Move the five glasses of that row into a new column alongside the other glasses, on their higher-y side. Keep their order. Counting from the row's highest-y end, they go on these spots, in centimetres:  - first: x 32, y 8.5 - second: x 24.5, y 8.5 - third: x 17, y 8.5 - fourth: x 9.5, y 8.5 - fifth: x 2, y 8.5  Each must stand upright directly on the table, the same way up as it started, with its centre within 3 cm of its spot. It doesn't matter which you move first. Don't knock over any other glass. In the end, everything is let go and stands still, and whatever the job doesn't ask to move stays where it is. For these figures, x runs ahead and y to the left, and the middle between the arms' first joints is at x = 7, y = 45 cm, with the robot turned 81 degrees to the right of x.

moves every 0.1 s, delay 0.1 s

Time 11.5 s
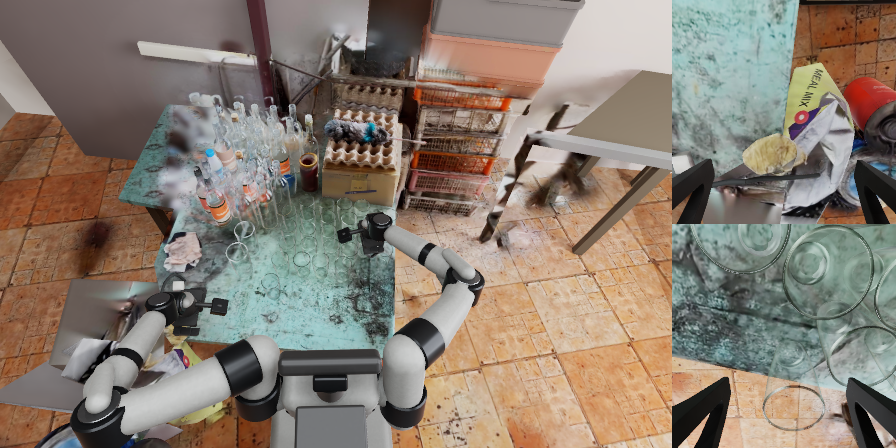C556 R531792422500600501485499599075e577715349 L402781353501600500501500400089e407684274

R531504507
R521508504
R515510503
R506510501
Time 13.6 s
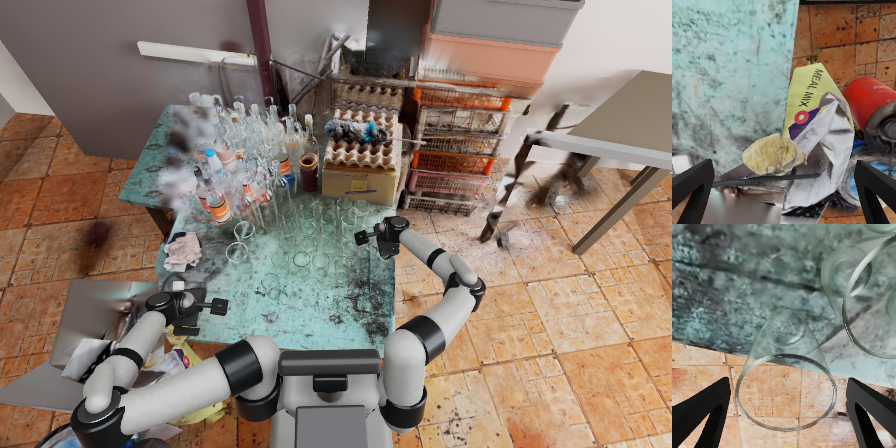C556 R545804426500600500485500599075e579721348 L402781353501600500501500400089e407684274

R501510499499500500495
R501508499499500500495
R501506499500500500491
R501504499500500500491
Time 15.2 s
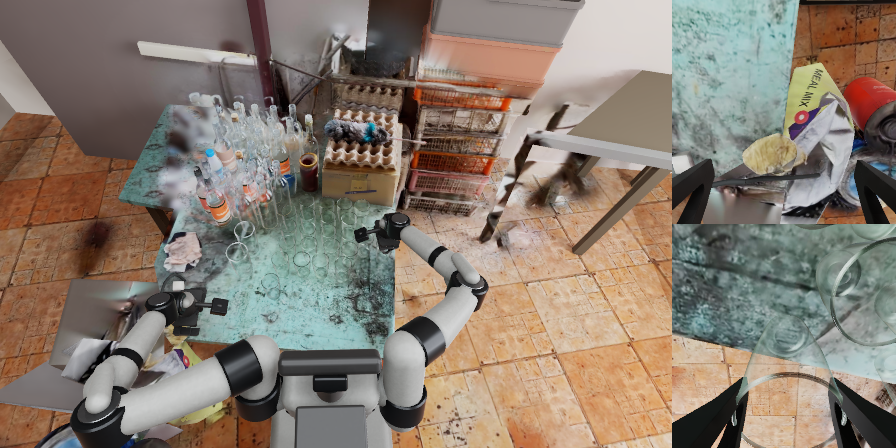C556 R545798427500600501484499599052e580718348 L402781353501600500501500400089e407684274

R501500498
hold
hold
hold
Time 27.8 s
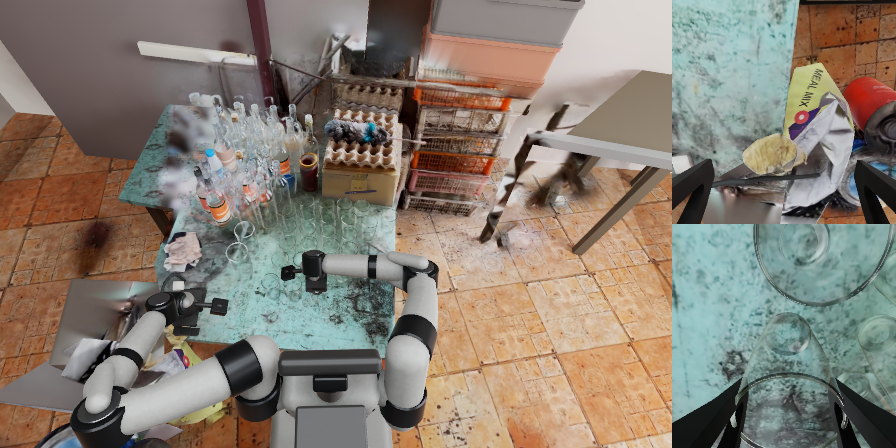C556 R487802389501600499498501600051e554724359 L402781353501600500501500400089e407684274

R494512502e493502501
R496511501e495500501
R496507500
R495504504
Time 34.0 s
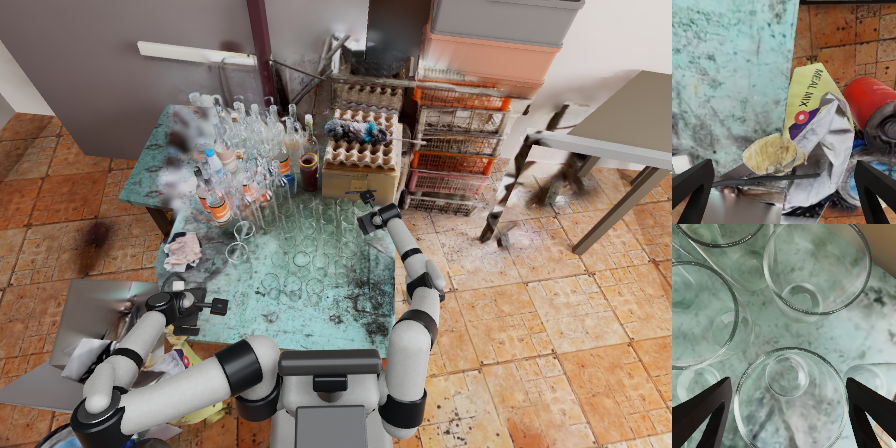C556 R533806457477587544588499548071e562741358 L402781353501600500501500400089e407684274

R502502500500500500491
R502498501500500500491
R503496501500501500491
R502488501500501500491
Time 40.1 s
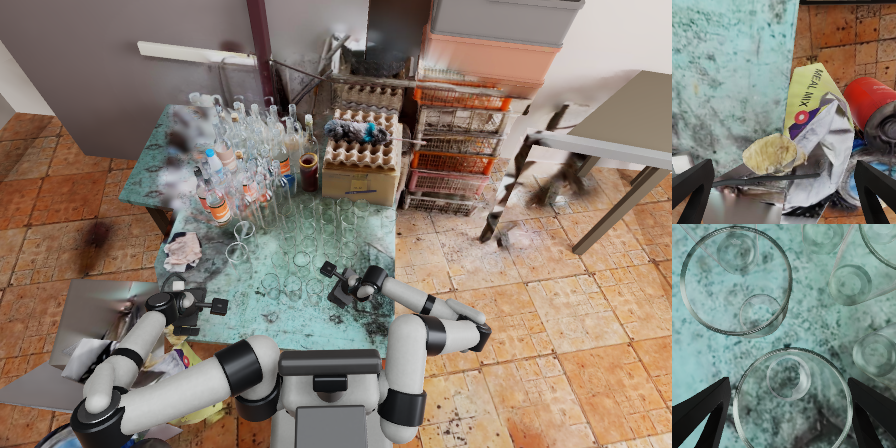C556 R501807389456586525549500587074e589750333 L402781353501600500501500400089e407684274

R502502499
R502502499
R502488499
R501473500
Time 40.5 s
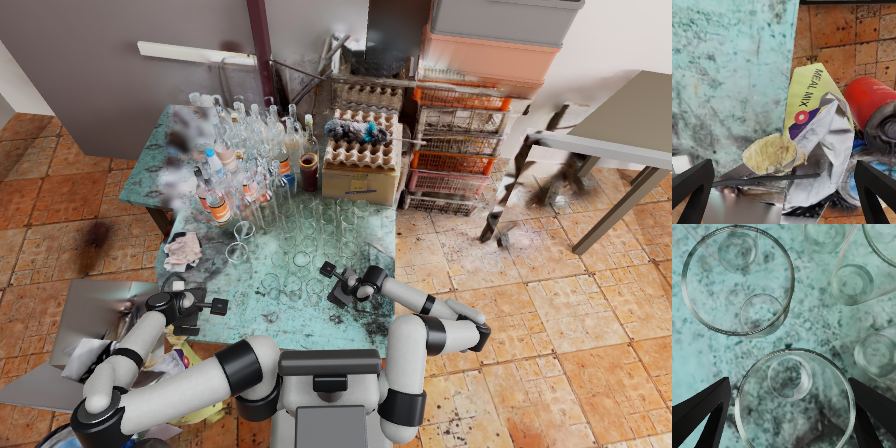C556 R502807388456587524549501587074e589749334 L402781353501600500501500400089e407684274

R501456505
R504449509
R518469525502501500500
R529489542502502501500e509470502
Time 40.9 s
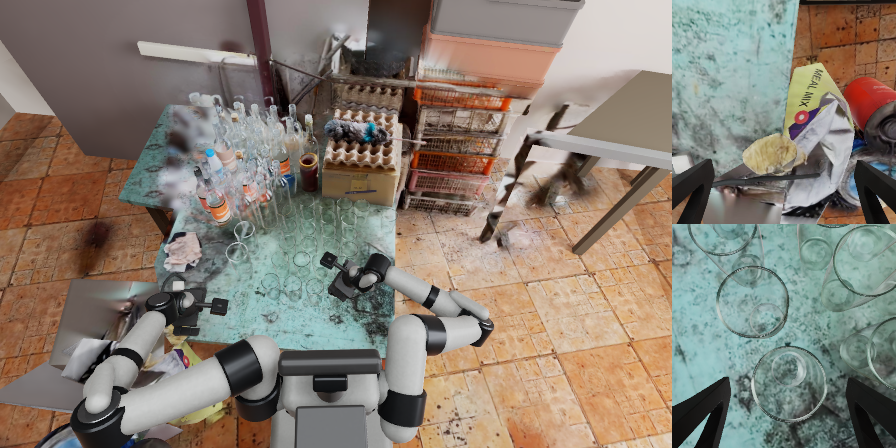C556 R502792390456586524549501587074e590744336 L402781353501600500501500400089e407684274

R539500551502505501500e508474500
R538498550503506501500
R533495549504507503500
R534496549504508503500
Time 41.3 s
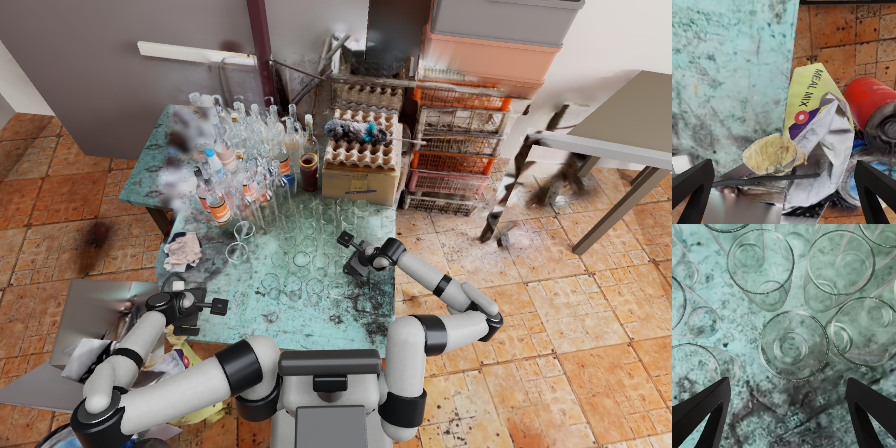C556 R516792409456585528555500584074e592737337 L402781353501600500501500400089e407684274

R533497548505509504500
R531496549505510504500
R528496548505509505500
R528498547505509505500
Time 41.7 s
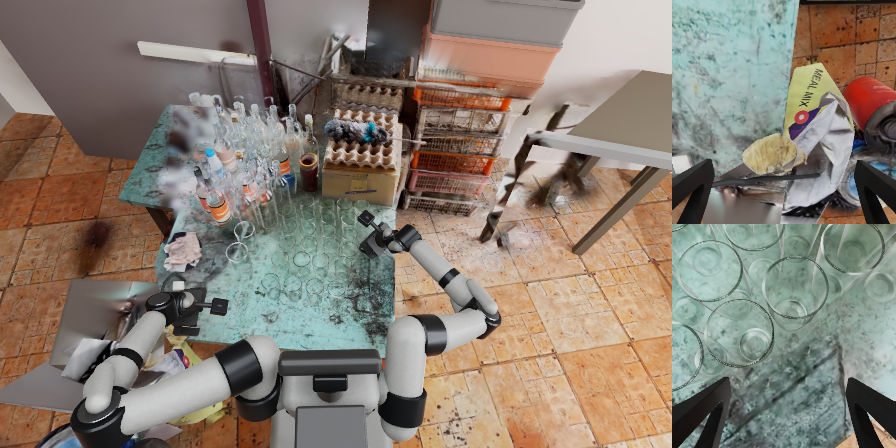C556 R529791427457582538565498576074e591736338 L402781353501600500501500400089e407684274

R529495548505510505500
R528495549505509505500
R524495546505508505500
R521495542505508505500
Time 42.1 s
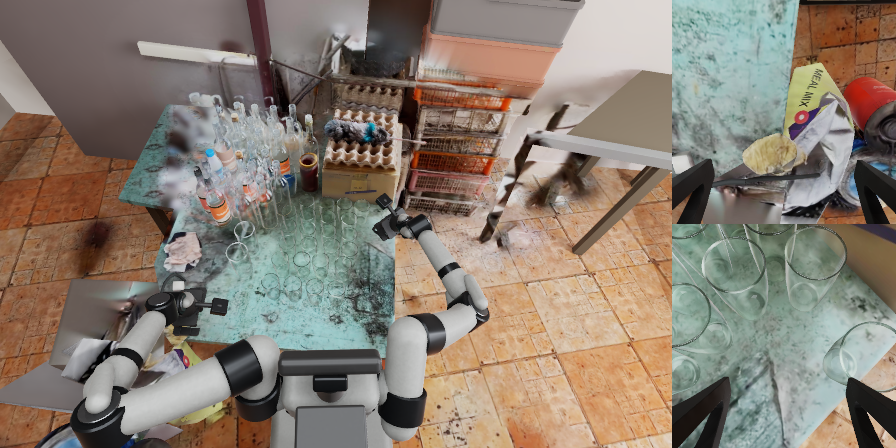C556 R545793449460577550577499564074e585739344 L402781353501600500501500400089e407684274

R515497534504506504500
R511499527504505503500
R505502519503503503500
R502506514502502503500
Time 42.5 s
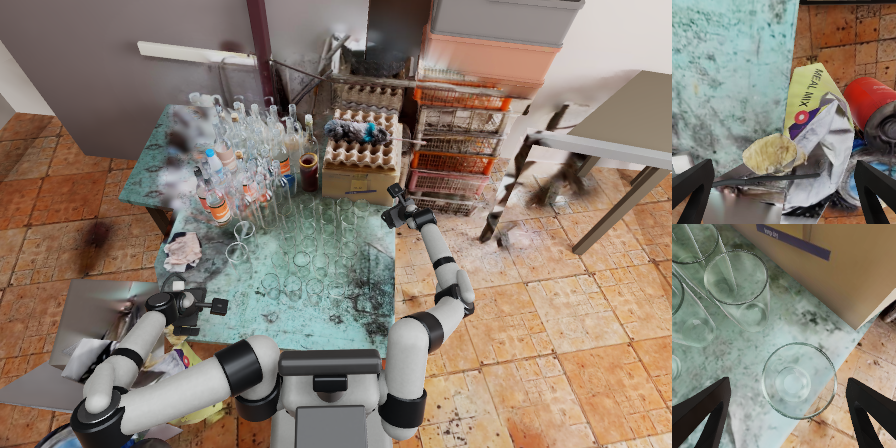C556 R553794462462573557583499556074e578740349 L402781353501600500501500400089e407684274

R499507508
R497506504
R496502502
R498499502
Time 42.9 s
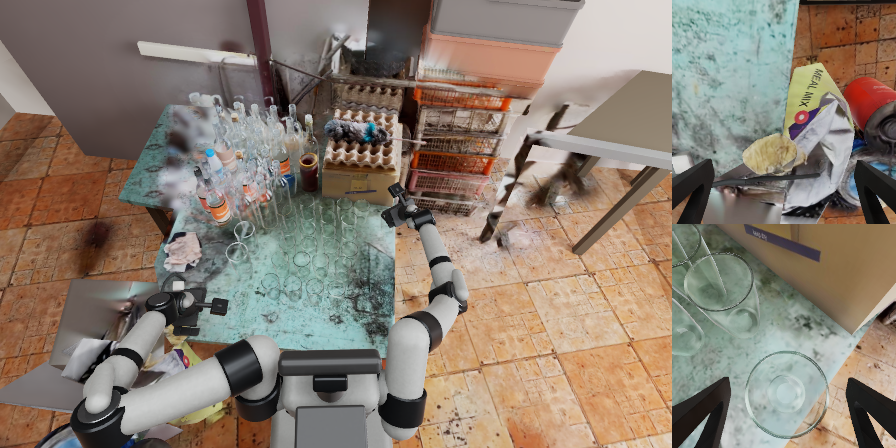C556 R553796464462572558584500555074e575741351 L402781353501600500501500400089e407684274

R499498502
R499498502
R499497502
R498497502
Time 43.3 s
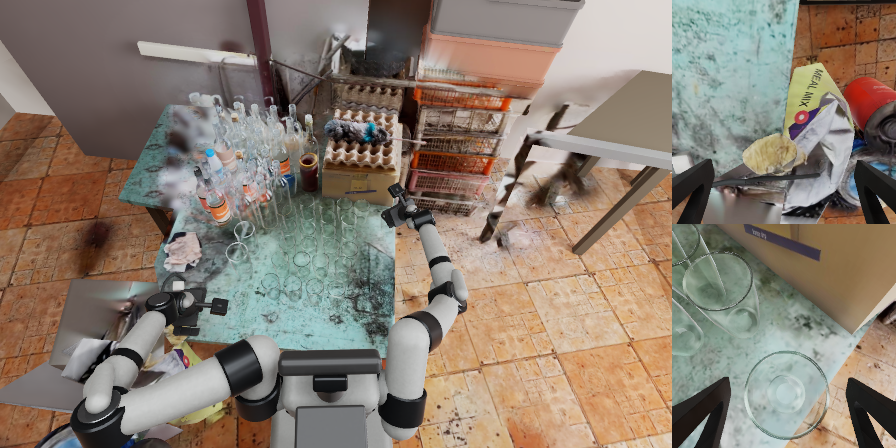C556 R553797465462572559584500555074e575741351 L402781353501600500501500400089e407684274

R499498501
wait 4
R500508500
R500517500
R499522499
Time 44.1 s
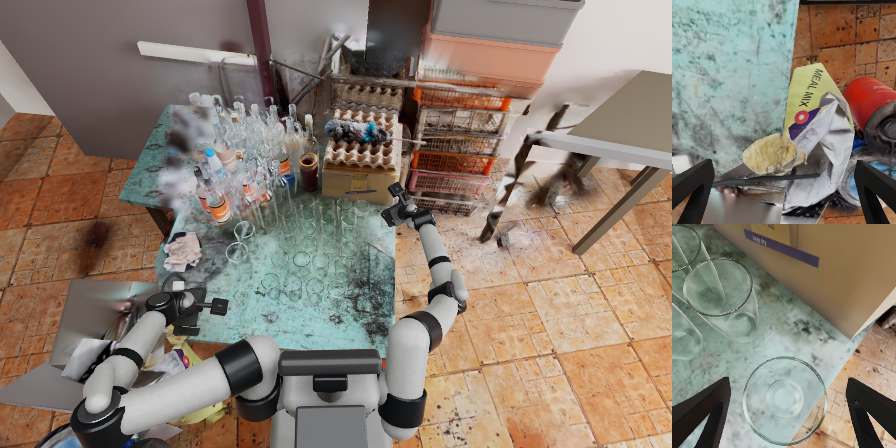C556 R553797466462571560583499555074e574742352 L402781353501600500501500400089e407684274

R498521498
R498514500
R499510500
R500508499500500500495
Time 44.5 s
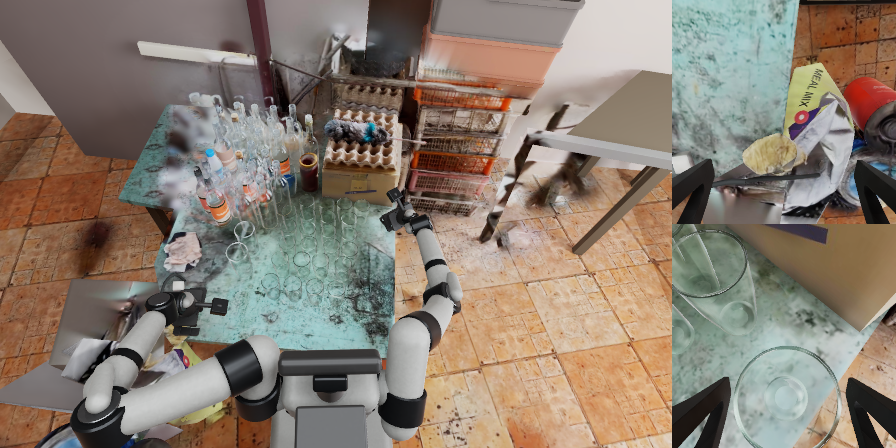C556 R553804465462571559583499555074e572744352 L402781353501600500501500400089e407684274

R500507499500500500495
R500505500500501500491
R500504500500501500491
R500501500500500500491
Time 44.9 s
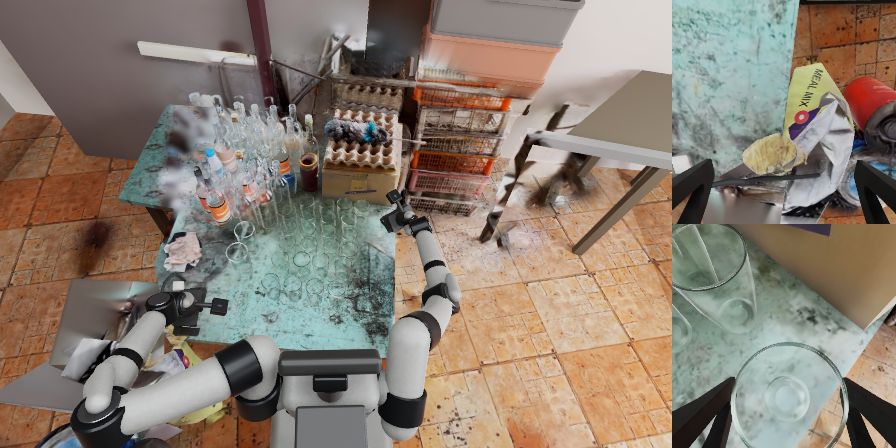C556 R552806465461571559583500555064e572745352 L402781353501600500501500400089e407684274

R501498499500500500491
R502490500500501499491
R502484500499501499491
R503479499499501499491
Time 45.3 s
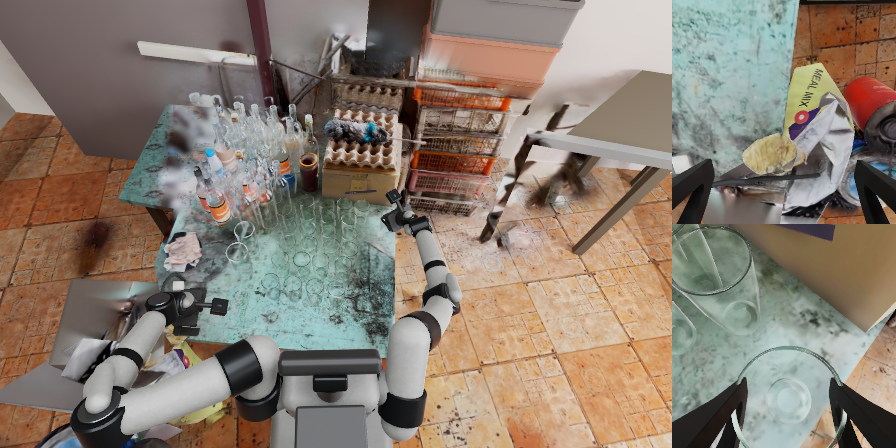C556 R552805465461571559583500555053e572745352 L402781353501600500501500400089e407684274

R503472502501500499495
R503478504502500499495
R503489502501501499495
R501498499500501500506
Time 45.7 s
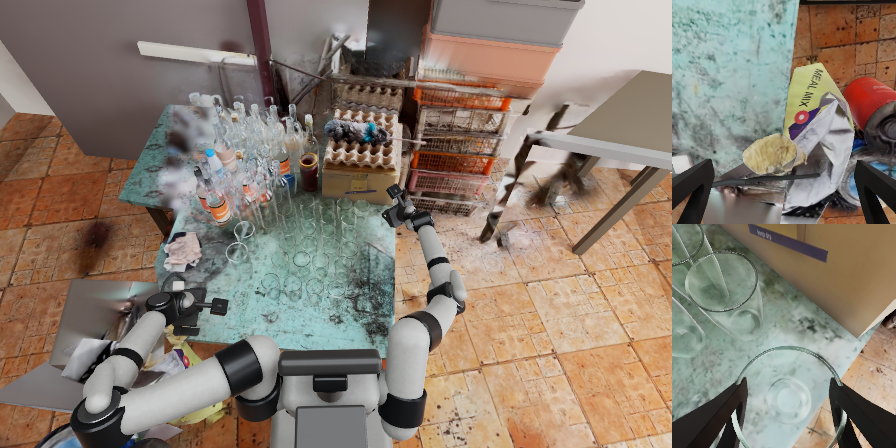C556 R552798465461571559583500556052e574742351 L402781353501600500501500400089e407684274

R502498500
R502499500
R503499500
R502499500
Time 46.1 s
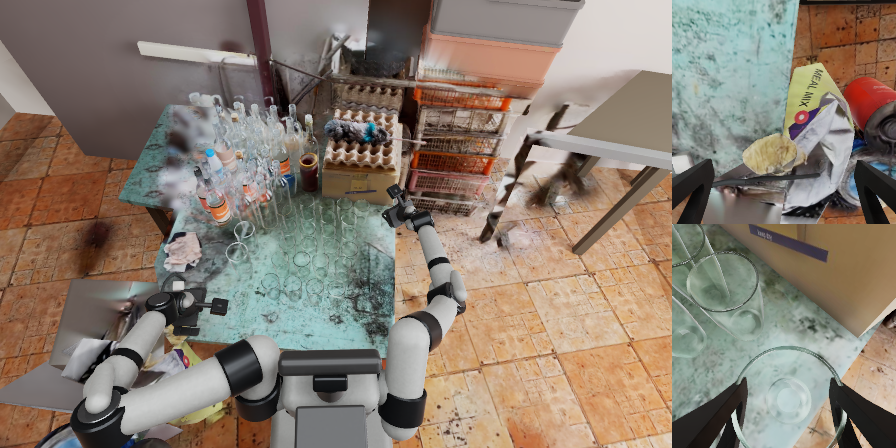C556 R552798465461571559583500556052e575742351 L402781353501600500501500400089e407684274

hold
hold
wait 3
R495499489500495500500
R491499477500491500500
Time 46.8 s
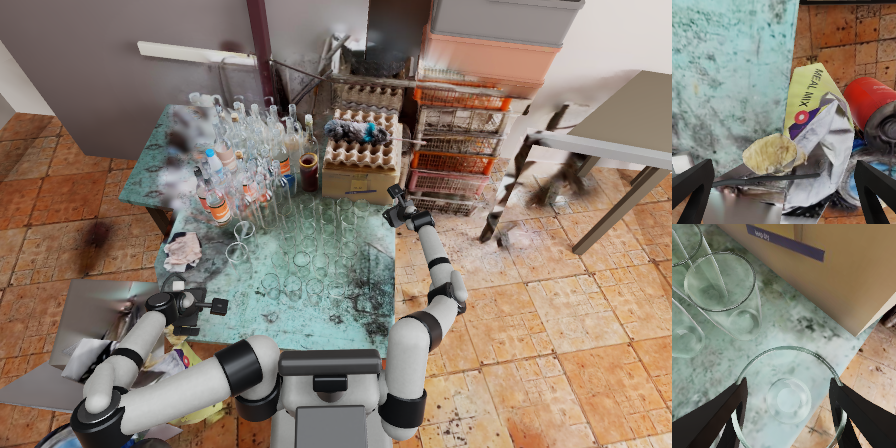C556 R552797464460571559583500556052e576742350 L402781353501600500501500400089e407684274

R488502462499487500500
R488505452499485499500
R486508446498483500500
R486505446499481500500
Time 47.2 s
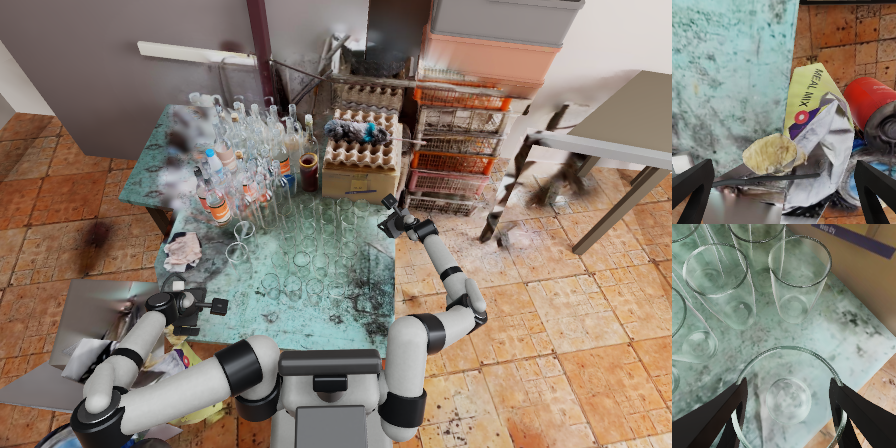C556 R545796449450571550571499571052e587741341 L402781353501600500501500400089e407684274

R485503446499479500500
R484501448500479500500
R483501449500479500500
R481502447500478500500
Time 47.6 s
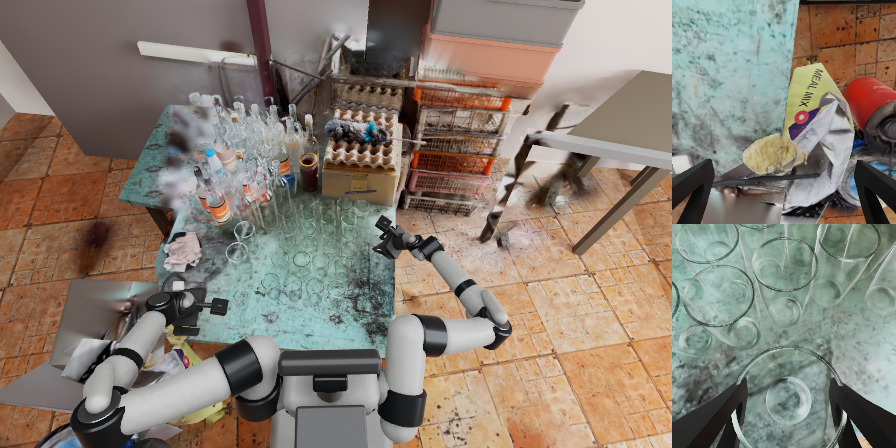C556 R539797429439571536550500587052e596737331 L402781353501600500501500400089e407684274

R481503447499479500500
R481503447499480499500
R480503449500481499500
R478502451500482500500
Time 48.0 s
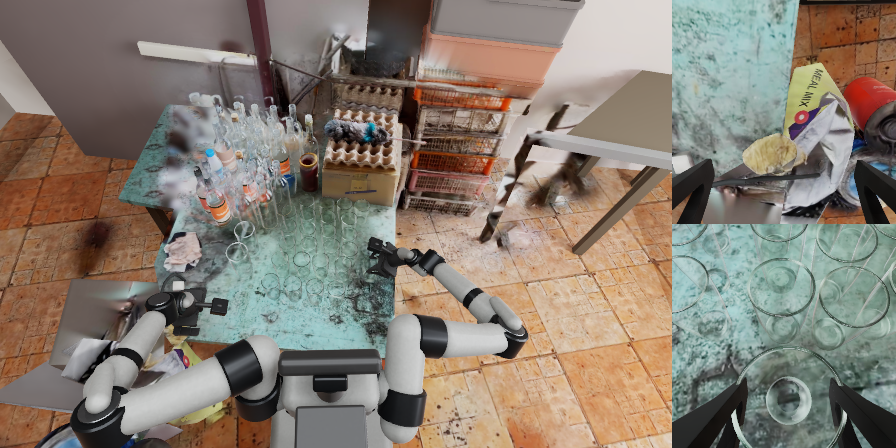C556 R529796405431571514519499598052e601729324 L402781353501600500501500400089e407684274

R481505459499485500500
R484507466499488500500
R488511476500493500500
R490513481500497501500
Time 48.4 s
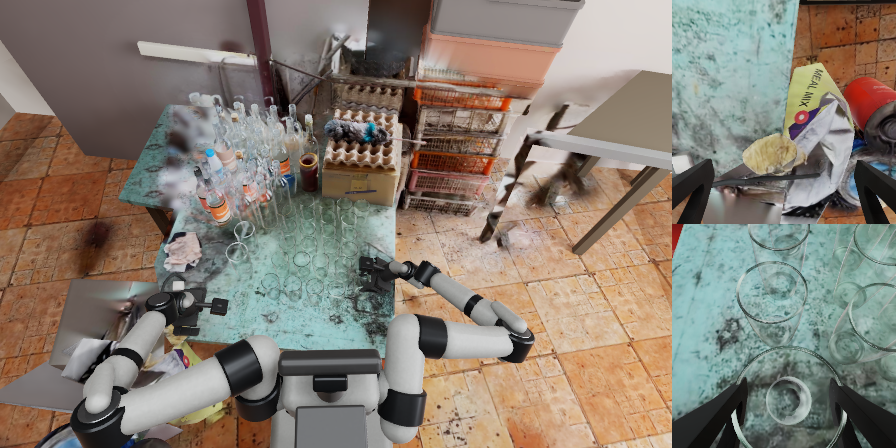C556 R522798390430571501501499600052e603727321 L402781353501600500501500400089e407684274

R494514488
R497513494
R498511498
R498510499
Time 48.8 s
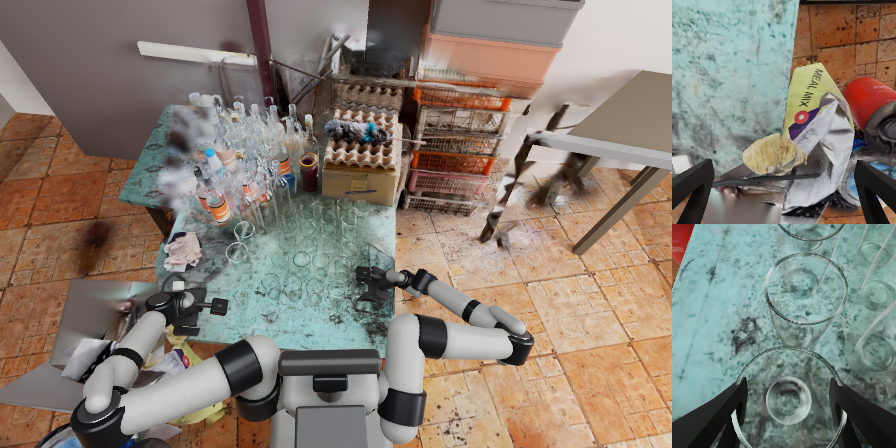C556 R520803385429571499499500600052e603729320 L402781353501600500501500400089e407684274

R498509500
R498507500
R498504500
R499502500
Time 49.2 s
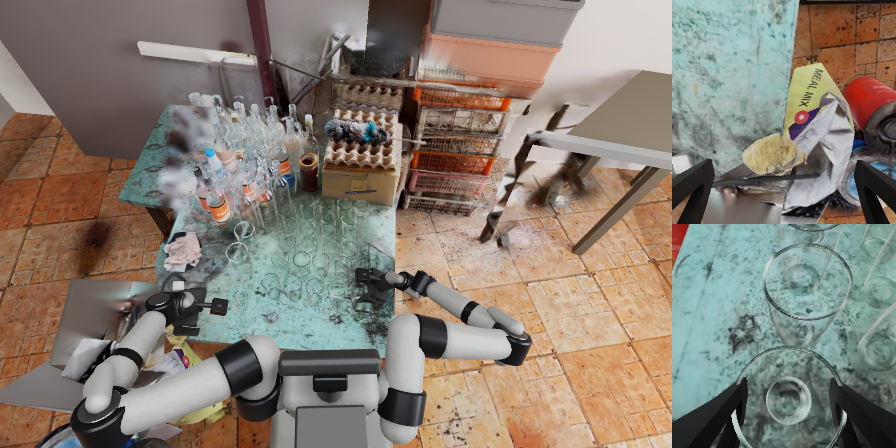C556 R520805385429571499499500600052e603731320 L402781353501600500501500400089e407684274

R499502500
R499502500
hold
hold
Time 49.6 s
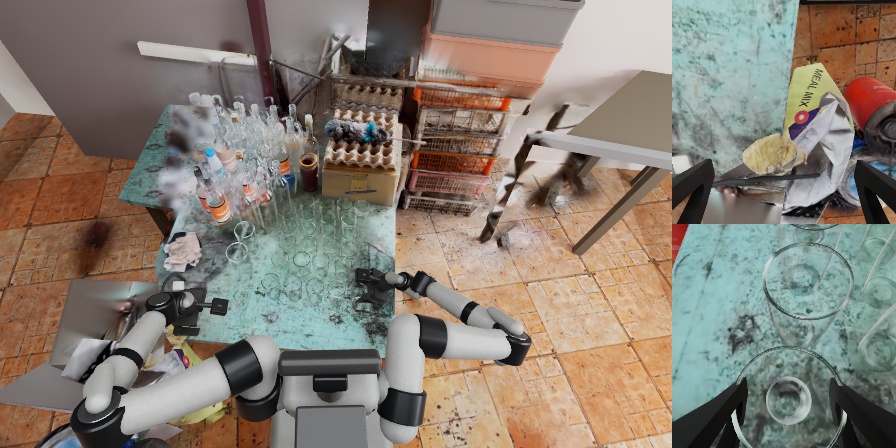C556 R520806385429571499499500600052e603731320 L402781353501600500501500400089e407684274

hold
hold
R500501500500500500523
R500501500500500500523
R501501500499500499514
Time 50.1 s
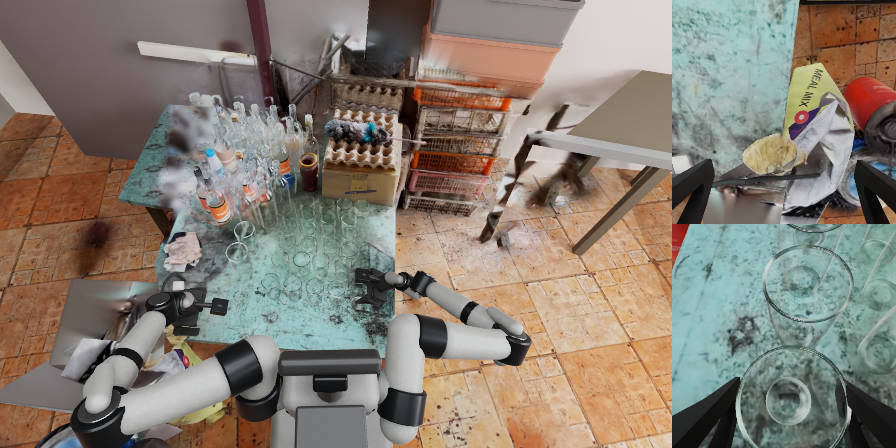C556 R519805385429570499499499600067e603731320 L402781353501600500501500400089e407684274

hold
hold
hold
hold
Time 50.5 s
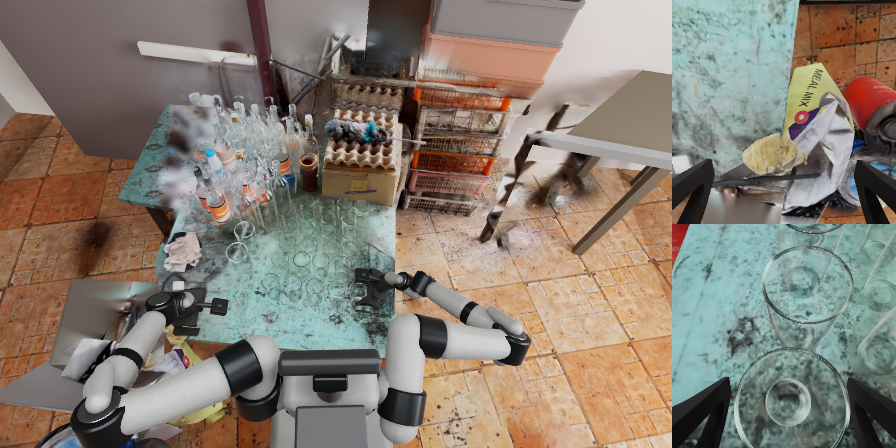C556 R519806385429570499499500600074e603731320 L402781353501600500501500400089e407684274

R501494500
R500486500
R499475499
R500467499
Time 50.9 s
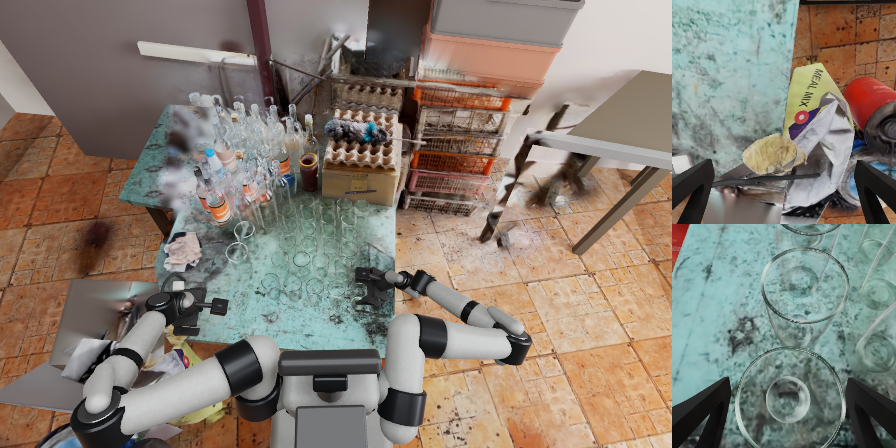C556 R520803385429571499499500600074e603729320 L402781353501600500501500400089e407684274

R506462493
R512458487
R517461481
R520465477
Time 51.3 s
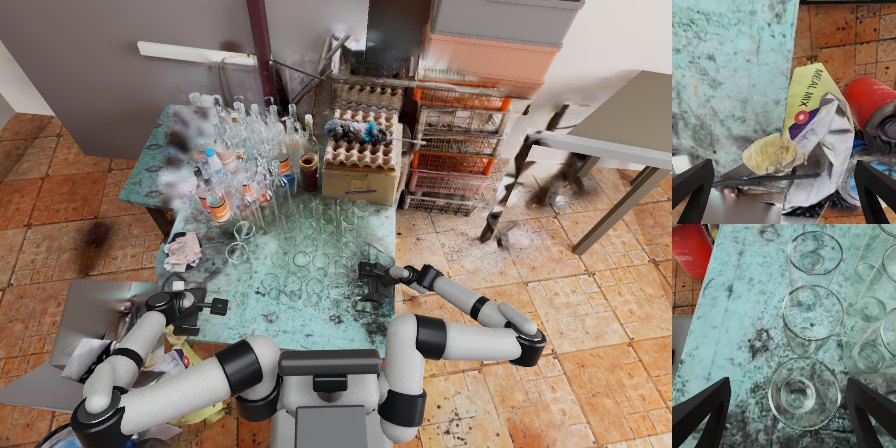C556 R522789382429571499500501600074e604717316 L402781353501600500501500400089e407684274

R513480485
R505493494
R498497498
R498498498
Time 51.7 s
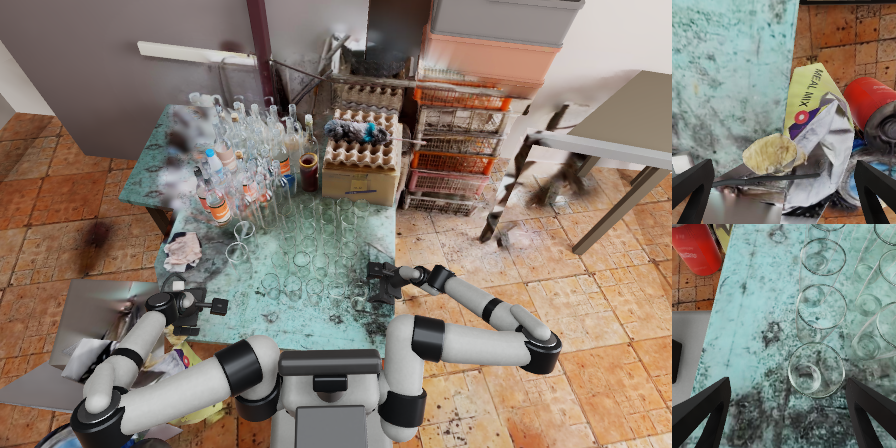C556 R527782378430572500500500600074e604706310 L402781353501600500501500400089e407684274

R497498498
R497498498
R498498498
R498498499
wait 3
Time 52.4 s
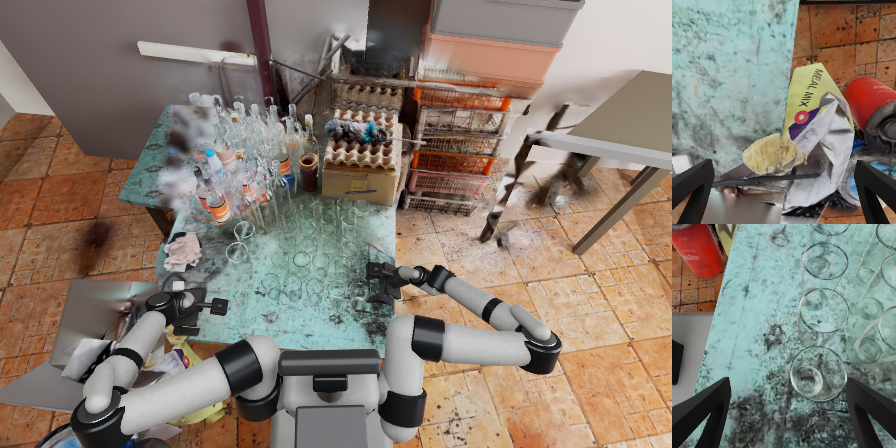C556 R526782377430571499499500600074e604706310 L402781353501600500501500400089e407684274

hold
hold
hold
hold
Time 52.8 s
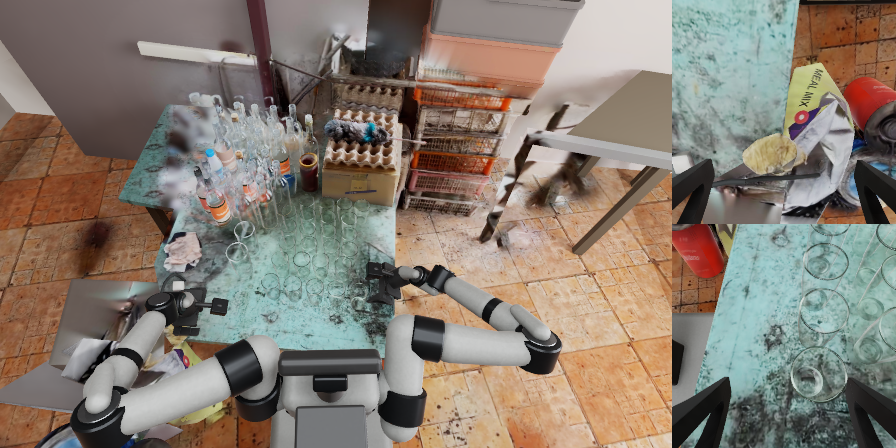C556 R526782377430571499499500600074e604706310 L402781353501600500501500400089e407684274

hold
hold
hold
hold
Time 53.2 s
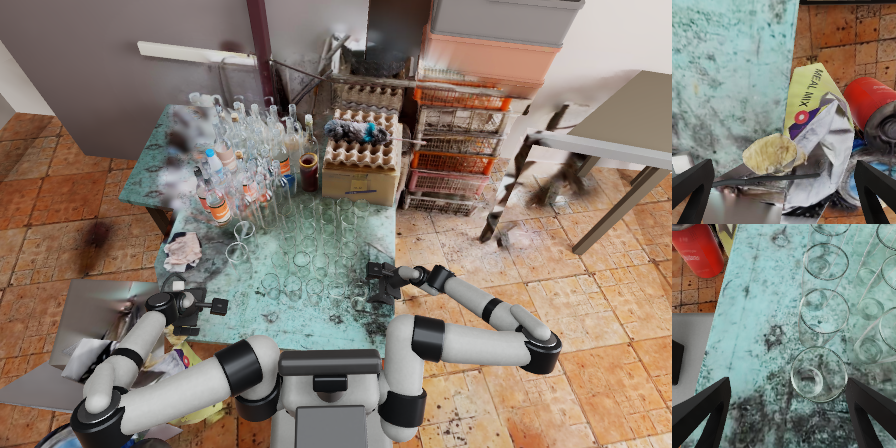C556 R526782377430571499499500600074e604706310 L402781353501600500501500400089e407684274

hold
hold
